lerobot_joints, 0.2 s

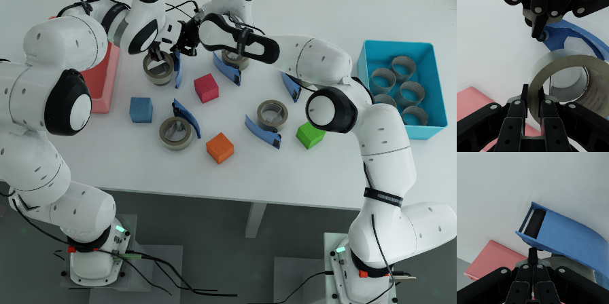R joints 18 64 40 -56 -1 136 89, 607 240 74, -4 65 -76, -85 -43 -32, 0. L joints -15 4 -3 -127 17 140 28, 563 302 95, 17 14 -98, -79 -57 -22, 14. Camera -246 -4 1195, 40 2 -92, 8 -100 1
{"right_j1.pos": 17.9, "right_j2.pos": 64.0, "right_j3.pos": 40.2, "right_j4.pos": -56.1, "right_j5.pos": -1.3, "right_j6.pos": 136.5, "right_j7.pos": 89.4, "right_grip.pos": 0, "left_j1.pos": -14.6, "left_j2.pos": 4.3, "left_j3.pos": -3.0, "left_j4.pos": -127.2, "left_j5.pos": 17.2, "left_j6.pos": 139.8, "left_j7.pos": 27.9, "left_grip.pos": 15}

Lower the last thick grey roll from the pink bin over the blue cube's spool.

{"right_j1.pos": 18.3, "right_j2.pos": 64.7, "right_j3.pos": 39.8, "right_j4.pos": -55.6, "right_j5.pos": -1.7, "right_j6.pos": 136.5, "right_j7.pos": 89.2, "right_grip.pos": 0, "left_j1.pos": -14.2, "left_j2.pos": 6.0, "left_j3.pos": -2.7, "left_j4.pos": -126.7, "left_j5.pos": 16.0, "left_j6.pos": 141.1, "left_j7.pos": 29.2, "left_grip.pos": 0}
